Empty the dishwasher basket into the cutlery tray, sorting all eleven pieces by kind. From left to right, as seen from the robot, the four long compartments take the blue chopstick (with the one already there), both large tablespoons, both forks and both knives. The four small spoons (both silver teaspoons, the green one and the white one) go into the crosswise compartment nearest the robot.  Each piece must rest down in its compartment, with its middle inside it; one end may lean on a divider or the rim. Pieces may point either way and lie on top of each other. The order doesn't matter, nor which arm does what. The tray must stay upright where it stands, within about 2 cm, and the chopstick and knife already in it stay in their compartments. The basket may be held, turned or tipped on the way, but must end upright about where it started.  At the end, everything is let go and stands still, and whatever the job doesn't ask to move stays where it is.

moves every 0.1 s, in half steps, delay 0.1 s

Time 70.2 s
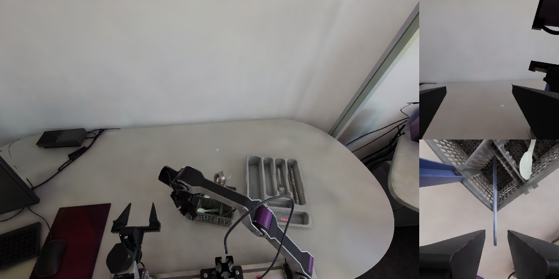C548 R466689320475597492562509422029 L432670320497498600600501503088

R494512499
R496508500
R496502500500500502471
R498500500500500502471
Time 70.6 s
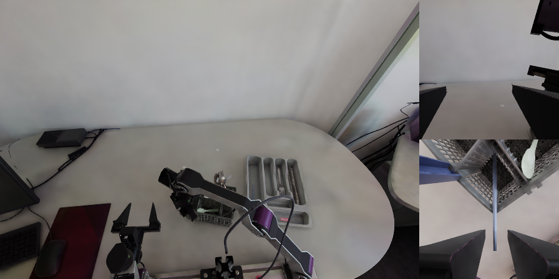C548 R465691319475597492562509422022 L432670320497498600600501503088

R498498500500500502484
R498498502
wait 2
R501480494501496506498
R505460490499490510498
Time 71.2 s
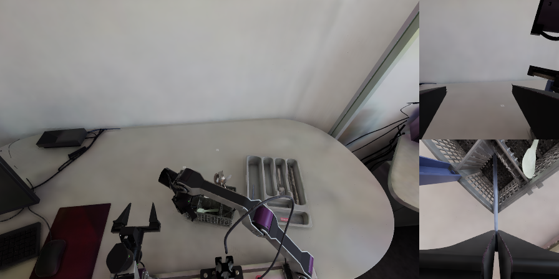C548 R465691319475596492562510422003 L432670320497498600600501503088

R511432483497484514498
R514416479498482518498
R522396472504484522498
R527384465512484525498
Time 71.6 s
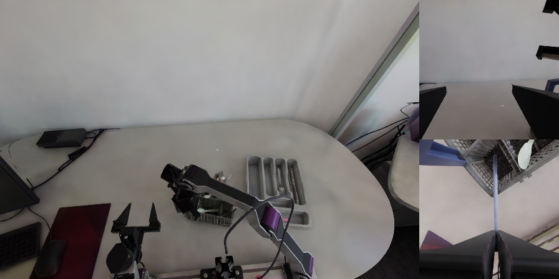C548 R467677315465593487569517430003 L432670320497498600600501503088

R517392462516486521498
R499404464517488515498
R494446476511492507498
R497482492504496502498
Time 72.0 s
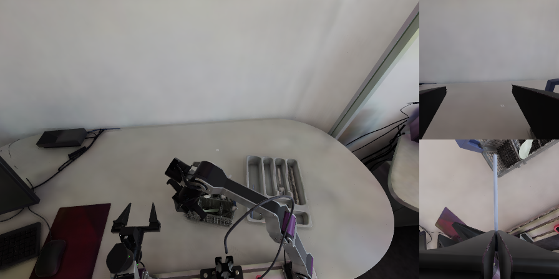C548 R467659308454589492571531437003 L432670320497498600600501503088

R502504500
R502506502
R502504502
R504502502
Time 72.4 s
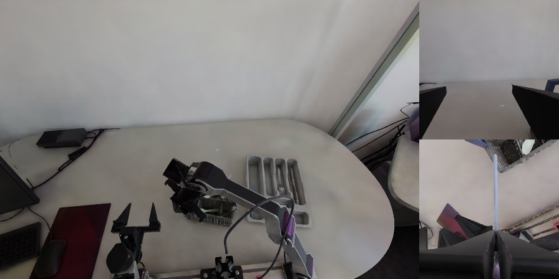C548 R467659308455589492572531438003 L432670320497498600600501503088

R502502502
hold
hold
hold
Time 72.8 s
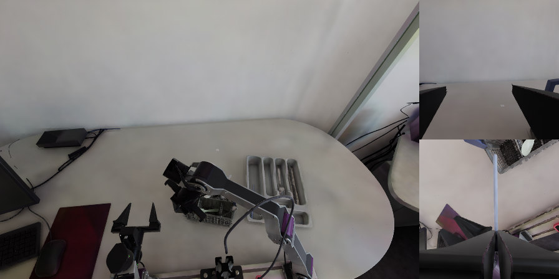C548 R468659308456589492572531438003 L432670320497498600600501503088

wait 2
R486492497509498507498
R469486493517496513498
R464476501525490516498
R469466513532488517498
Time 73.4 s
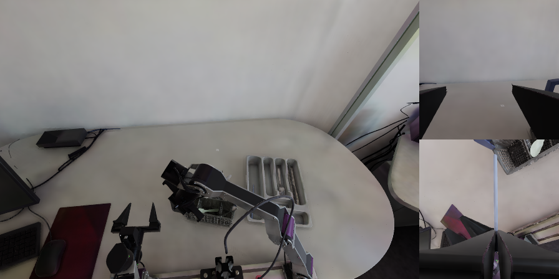C548 R465659309453588499572538442003 L432670320497498600600501503088

R495470539533490515498
R519476553531492513498
R543492554527498506498
R555500553524500502498
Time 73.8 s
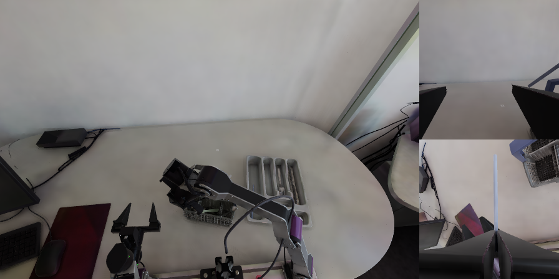C548 R464655317445583514572555457003 L432670320497498600600501503088

R558508545520498496498
R560510545517500492498
R558512543515502489498
R558512543513502487498
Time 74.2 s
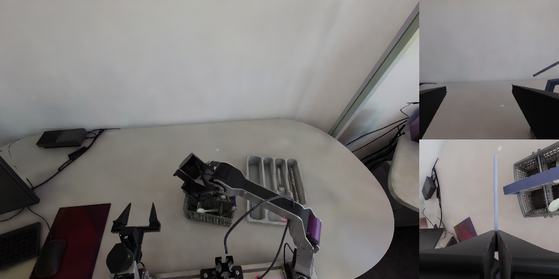C548 R475657326449582524575557466003 L432670320497498600600501503088

R558514541513502485498
R562516539513502485498
R563518533511502483498
R565518532511502485498
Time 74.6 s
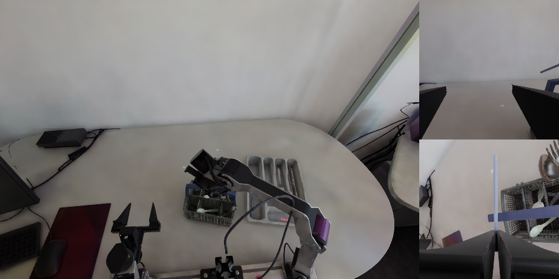C548 R488660335459585533582550471003 L432670320497498600600501503088

R567518530511502485498
R569518528511502485498
R567514526511500487498
R566514524511500487498
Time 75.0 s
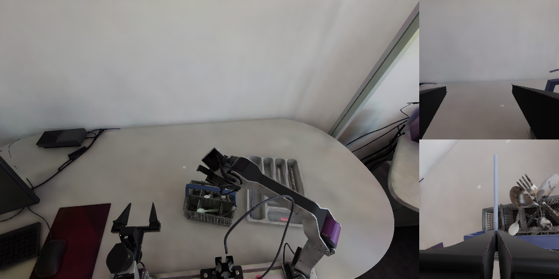C548 R501664341470587539587542475003 L432670320497498600600501503088

R568514522511502487498
R568516520509500487498
R568518518509500487498
R570520516509500487498
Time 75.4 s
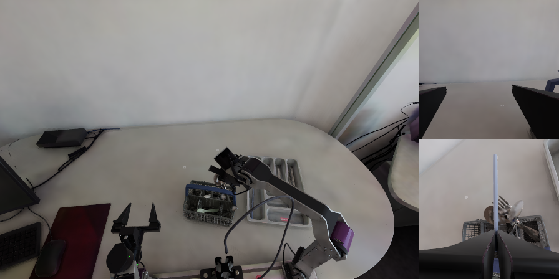C548 R512667345477587544591535478003 L432670320497498600600501503088

R567524510509500489498
R567526508509500489498
R565534504507498487498
R562540500507498487498
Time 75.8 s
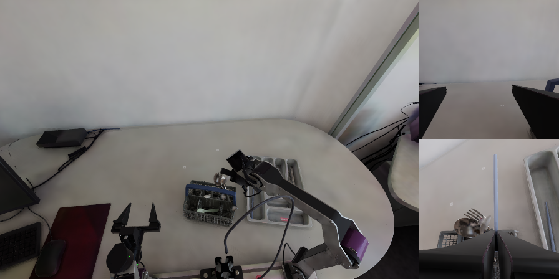C548 R525672348485586549594527481003 L432670320497498600600501503088

R558548497505500490498
R556552495505500490498
R552554493505498490498
R551556491505498490498
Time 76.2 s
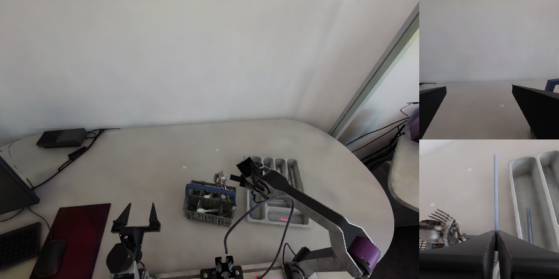C548 R537683348493585552597518484003 L432670320497498600600501503088

R549556492505498492498
R549558492505498492498
R547560492505498492498
R547560492505498492498
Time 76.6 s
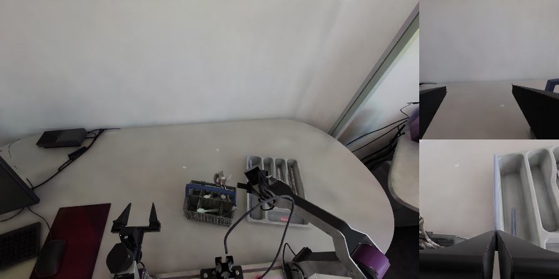C548 R545692347497584554598513486003 L432670320497498600600501503088

R543564490505500492498
R539566488505500492498
R525572488503498490498
R513570489503498490498
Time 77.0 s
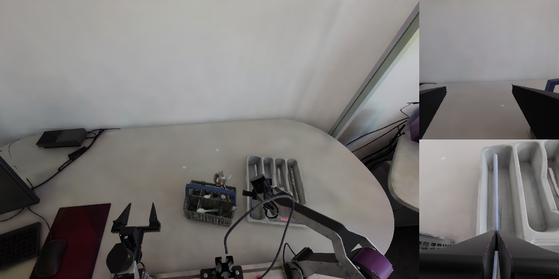C548 R553703346501582558599507488003 L432670320497498600600501503088

R503552492501498492498
R497544490499498494498
R492540495
R492540495502498498498
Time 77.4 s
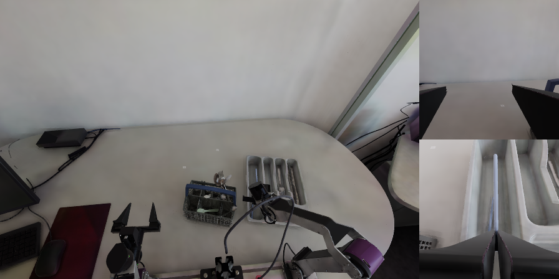C548 R554712345505581559599502488003 L432670320497498600600501503088

R495536494
R495520494500500498498
R496516496
R494514499
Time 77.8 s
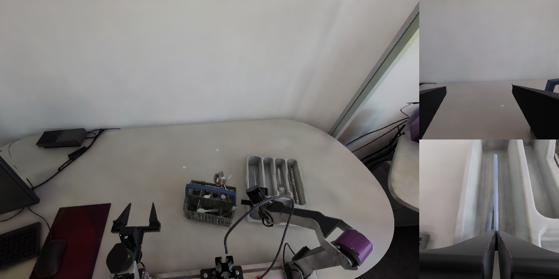C548 R553718344507580559599500489003 L432670320497498600600501503088

R496518498
R498518496
R498518496
R498516498
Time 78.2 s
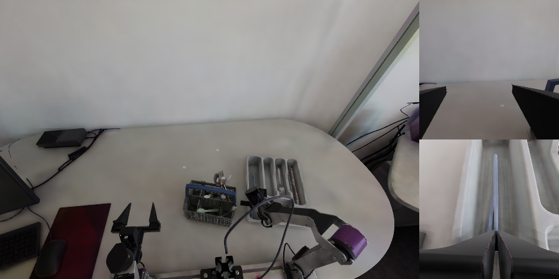C548 R553720344507580559599500489003 L432670320497498600600501503088

R498510498500500500514
R498502498502500500512
R496500498502500500509
R496500498
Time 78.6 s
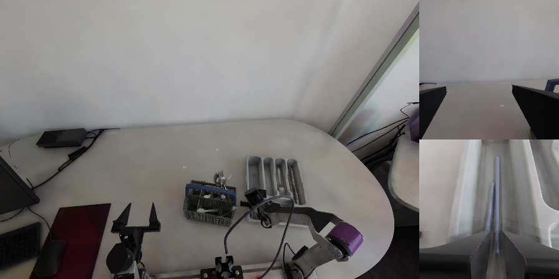C548 R553722344507580559599499489013 L432670320497498600600501503088

R496500498
hold
R501476494500492498500
R507450487500486496500
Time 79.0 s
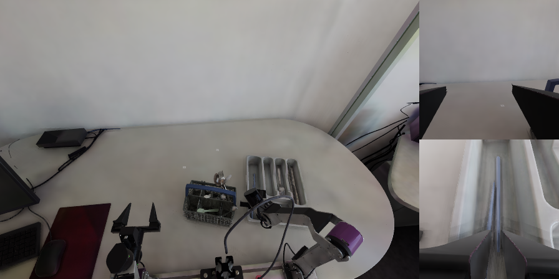C548 R553721344507580559599499490013 L432670320497498600600501503088

R511440491503478490500
R514442497505472488500
R508454501503470484500
R502458504505470484500
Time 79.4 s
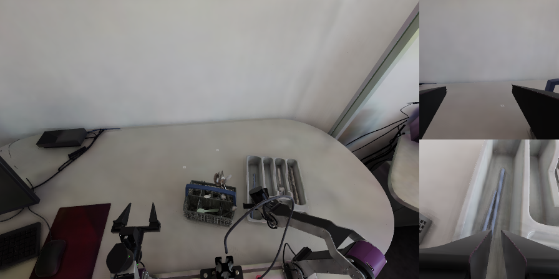C548 R555713342504579561599490506013 L432670320497498600600501503088

R487460509502468482532
R479458512502468482532
R469456515502468482519
R463458513502466482500
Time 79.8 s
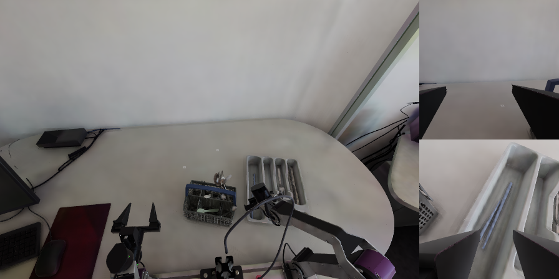C548 R552705344502578562592474530044 L432670320497498600600501503088

R463460513502466482500
R467462511502466482500
R471464509502466482500
R474466506502466482500
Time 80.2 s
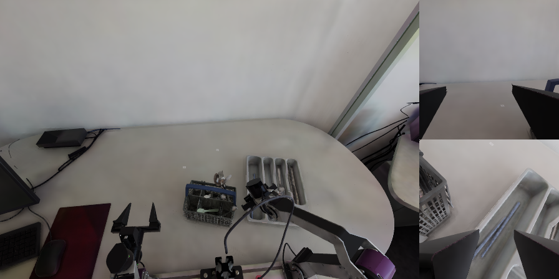C548 R547699346498577564580463547044 L432670320497498600600501503088

R476468506502468482500
R478468506502468482500
R476468506502466482500
R478468506502466482500
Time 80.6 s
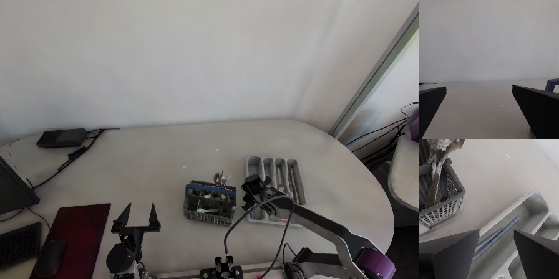C548 R543693347493577564558451565044 L432670320497498600600501503088

R476470506505466484500
R476470504505466484500
R478474502504466482500
R478474502504466482500
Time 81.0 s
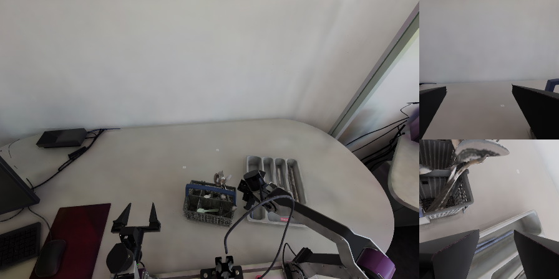C548 R539688348488576564535443574044 L432670320497498600600501503088

R478476500504466482500
R478478500505466484500
R478480498507466483500
R478482498506466481500
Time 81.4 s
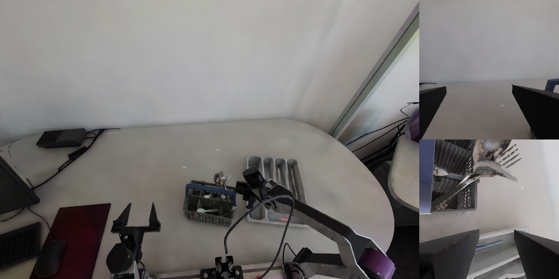C548 R535684349483575564509437577044 L432670320497498600600501503088

R478482496506466481500
R480480496507466483500
R480482496507466483500
R480482496507468483500
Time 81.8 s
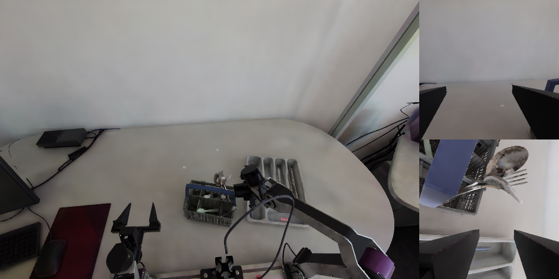C548 R531681348478574563486434573044 L432670320497498600600501503088

R480482496507466483500
R480484496507466483500
R480486496507466483500
R478488496506466481500
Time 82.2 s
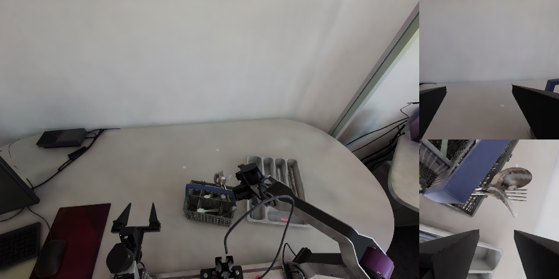C548 R527678348472574561461433563044 L432670320497498600600501503088

R480490496507470483500
R482490496505474486500
R486492495503478488500
R484494497503478490500
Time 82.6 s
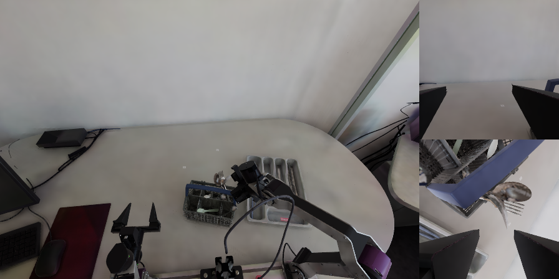C548 R524676347469574559443436551044 L432670320497498600600501503088

R484494497505478490500
R484496495505478488500
R490496497501486492500
R496498496500494496500
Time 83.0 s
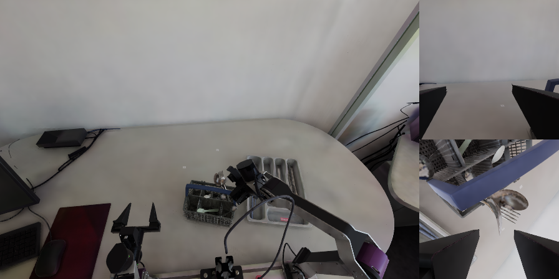C548 R521675347466575557432439539044 L432670320497498600600501503088

R500500498
hold
hold
R493512507502492500494
R485524515504486502494
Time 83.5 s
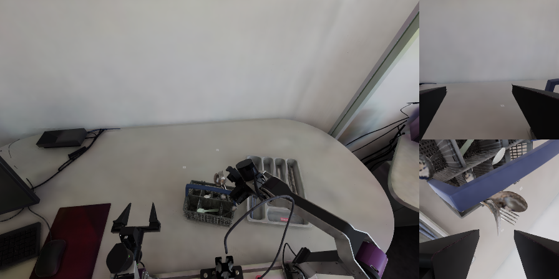C548 R521675347465575557430439538043 L432670320497498600600501503088

R487522513502490502500
R495524512
R491518515
R491518517
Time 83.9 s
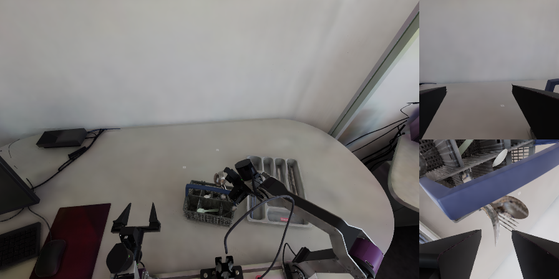C548 R518678349462574556429438533039 L432670320497498600600501503088

R493518513
R497512508
R497510508
R497510508
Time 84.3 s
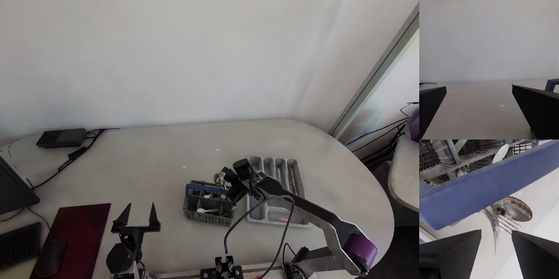C548 R517681351462574555429438533039 L432670320497498600600501503088

R495512510
R495512510
R499508506500500500461
R500504504500500500461
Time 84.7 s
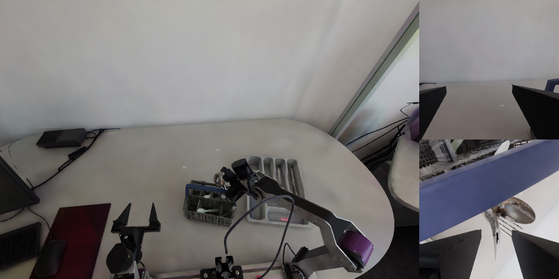C548 R516683352462574555429439533025 L432670320497498600600501503088

R500500504500500500475
R502502502500500500495
R504506500
R504506500
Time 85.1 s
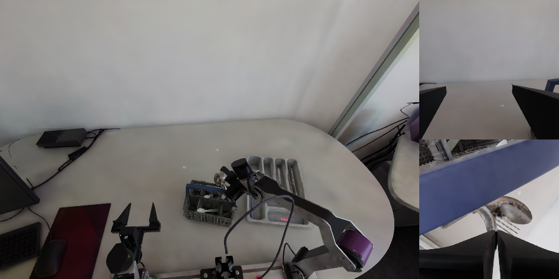C548 R515682353461573556429437533003 L432670320497498600600501503088

R504506500
R502504500
R502504500
R502504498
R502504498
R502504500
R502504498
R502504498
R500504498
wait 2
R493496513495500494498
R484488525495502490498
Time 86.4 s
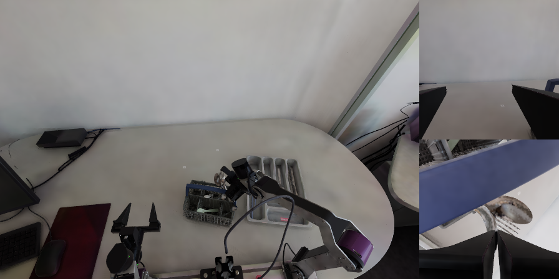C548 R515682353461574555429438533003 L432670320497498600600501503088

R483464532493504485498
R487440531494508480498
R490402527499514484498
R492372527503520490498
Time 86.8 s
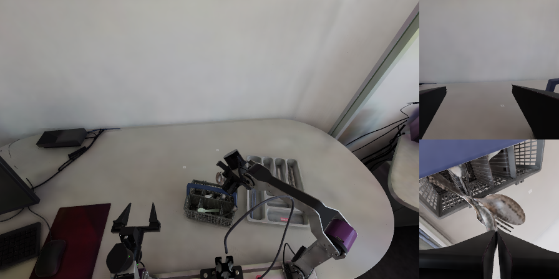C548 R515678357477584549422454542003 L432670320497498600600501503088

R502362520508522499498
R507362515511522507498
R522388504511518511498
R532408499514516517498
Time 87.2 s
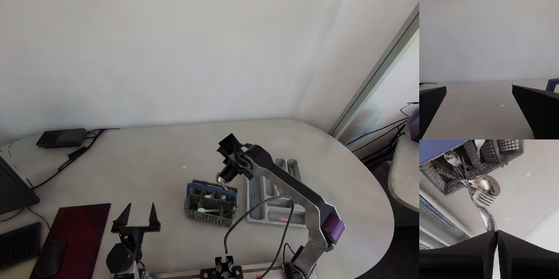C548 R518660358486584552426457551003 L432670320497498600600501503088

R524444500511512513498
R512460503509506509498
R498474504507502505498
R496478504507502505498
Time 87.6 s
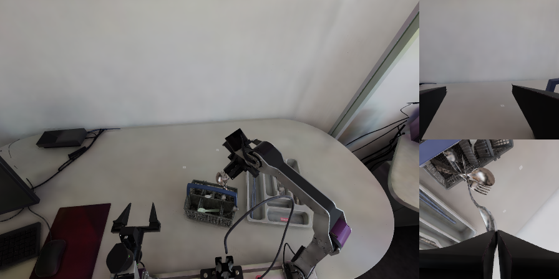C548 R522653357486583555430453554003 L432670320497498600600501503088

R496478504507502507498
R496478504507502507498
R496482504507500505498
R496484504504500504498
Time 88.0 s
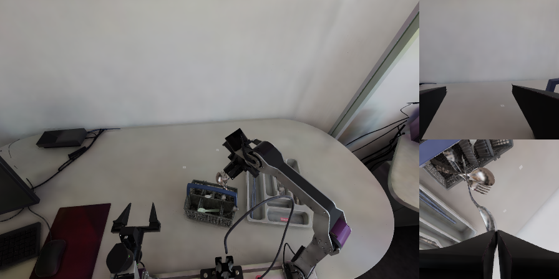C548 R522652357486582556431451554003 L432670320497498600600501503088

R498490502
R500496500
hold
hold
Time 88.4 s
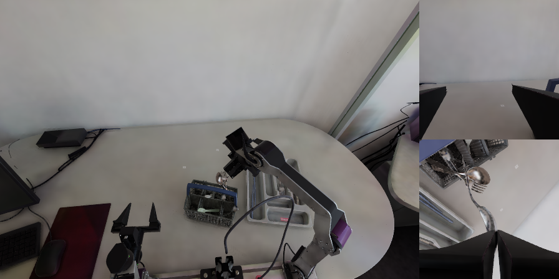C548 R521651358485581557432450553003 L432670320497498600600501503088

R501500494497508508498
R503498490495514514498
R503496488496520520498
R503494488494524525498
R501494494496526524498
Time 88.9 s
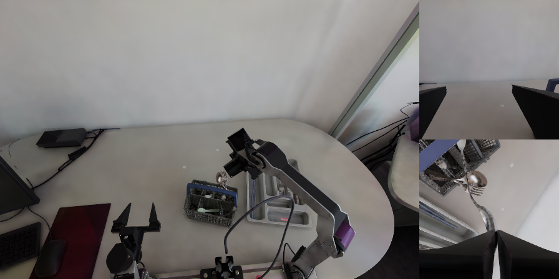C548 R522650356483581557447444564003 L432670320497498600600501503088

R504494500498528524498
R507494505500530524498
R509494509500530522498
R511496515500530520498
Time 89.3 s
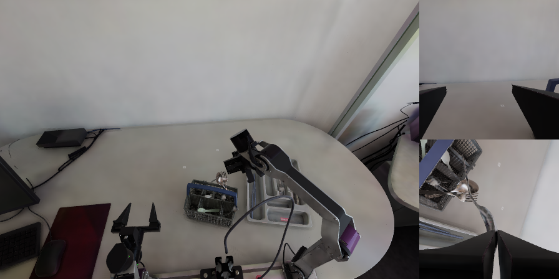C548 R523649356481579559468439572003 L432670320497498600600501503088

R516500519500532520498
R522506518500534520498
R528508518500534518498
R534514517499534516498
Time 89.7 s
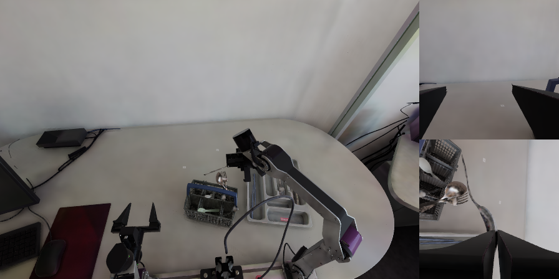C548 R526650359484577562495437577003 L432670320497498600600501503088

R538518517499534516498
R543526512499534516498
R549530508499536516498
R553534503499536516498
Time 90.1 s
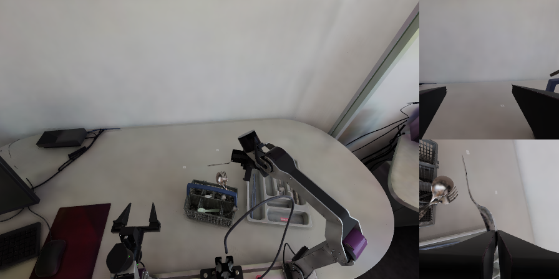C548 R533653362490576565521438576003 L432670320497498600600501503088

R552538499499536514498
R550540498499536514498
R548540494499534514498
R548538494501536514498
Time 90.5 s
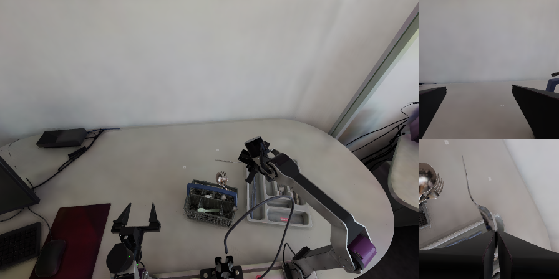C548 R542660362499575566546442567003 L432670320497498600600501503088

R547538492501536512498
R543536490499536512498
R543536490499536512498
R541534490499536514498
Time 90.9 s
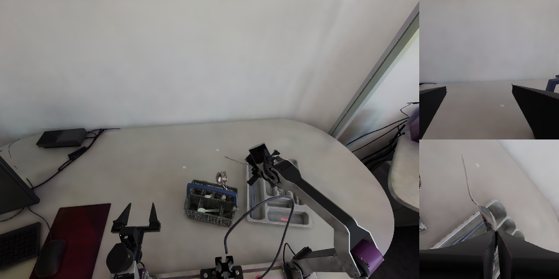C548 R552668360510576564569448550003 L432670320497498600600501503088

R543536490501536514498
R543536488501536512498
R543538488501536512498
R541538488501534514498
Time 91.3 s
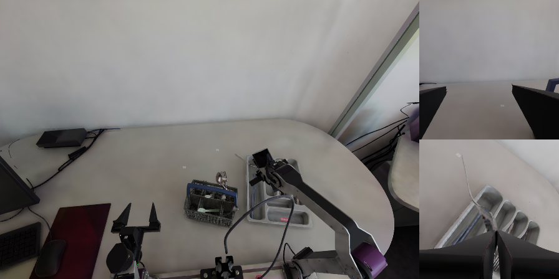C548 R559675358518577561585456530003 L432670320497498600600501503088

R541538488501534514498
R541538486501536514498
R539538488501536514498
R537540487503536514498
